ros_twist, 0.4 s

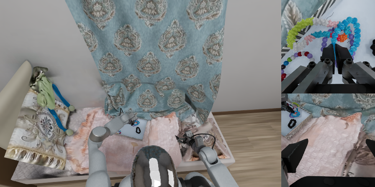R 413 -315 275, 77 25 -58, 30 -95 -2, 98. L 682 60 38, 37 -32 -87, -87 -46 -19, 7. Camera -69 42 1345, 66 -4 -75, -7 -100 0

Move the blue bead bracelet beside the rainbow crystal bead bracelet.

right_twist: {linear: {x: 0.000, y: 0.000, z: 0.000}, angular: {x: 0.00, y: 0.00, z: 0.00}}
right_gripper: {position: 0.098}
left_twist: {linear: {x: -0.021, y: 0.055, z: 0.065}, angular: {x: 0.01, y: 0.06, z: 0.25}}
left_gripper: {position: 0.001}
